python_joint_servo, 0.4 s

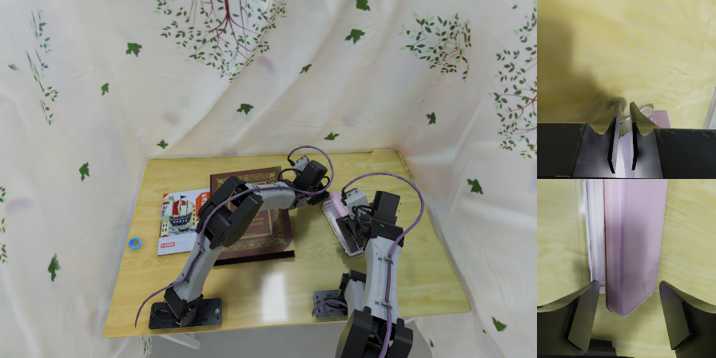R joints -23 46 27 -42 -13 -42, 176 -291 72, 53 1 -84, 32 -93 19, 68. L joints -50 130 85 2 -7 -64, 357 -220 21, 55 -48 -68, 8 -78 62, 10. Camera -169 -17 908, 56 -1 -83, -6 -100 -3
right.servo_j([-0.410, 0.798, 0.479, -0.734, -0.226, -0.731])
right.gripper.move(0.068)
left.servo_j([-0.880, 2.269, 1.482, 0.032, -0.118, -1.123])
left.gripper.move(0.010)

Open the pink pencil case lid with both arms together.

right.servo_j([-0.411, 0.798, 0.479, -0.705, -0.222, -0.724])
left.gripper.move(0.011)
